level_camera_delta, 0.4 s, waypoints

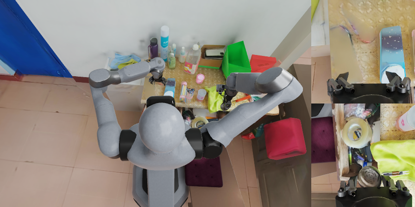R 464 1106 544, 11 99 -3, 11 2 99, 57. L -3 1113 735, 3 98 18, 99 0 -17, 89. Camera 1254, -2 89 46, 100 2 0

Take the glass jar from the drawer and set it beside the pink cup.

R407486646505496499482 L500500500500500500501
